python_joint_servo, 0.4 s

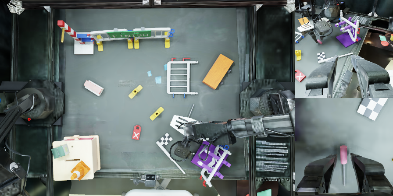R joints 14 8 33 4 46 -54, -87 -150 25, -5 2 -100, 41 91 0, 25. L joints -61 30 -12 75 82 -108, -330 47 213, 43 -86 -28, -89 -45 2, 21. Camera 8 -8 853, 2 3 -100, 0 -100 -3
right.servo_j([0.236, 0.134, 0.578, 0.068, 0.807, -0.947])
right.gripper.move(0.025)
left.servo_j([-1.059, 0.523, -0.216, 1.305, 1.438, -1.891])
left.gripper.move(0.021)

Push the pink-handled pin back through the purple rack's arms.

right.servo_j([0.241, 0.167, 0.602, 0.077, 0.763, -0.959])
right.gripper.move(0.026)
left.gripper.move(0.022)
